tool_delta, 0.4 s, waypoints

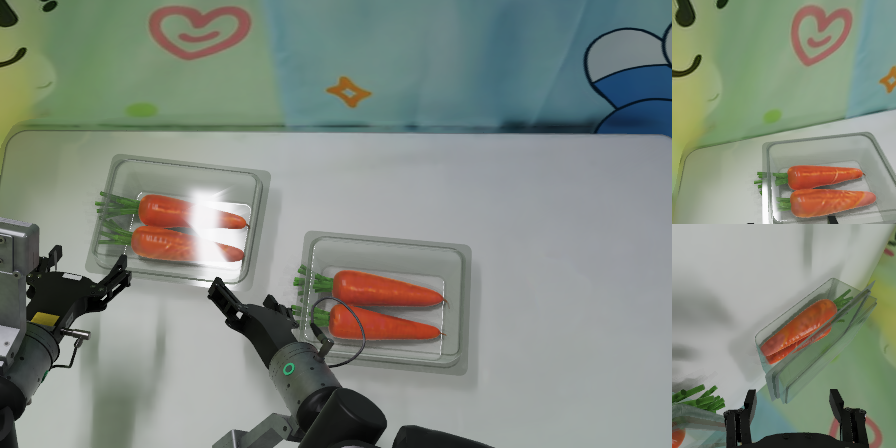R -109 885 239, -43 56 71, -72 -68 10, 70. L -288 834 267, 13 59 79, 98 3 -18, 70. Camera 988, 0 94 35, 100 0 0

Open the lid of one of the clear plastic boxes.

R500498506499500500500
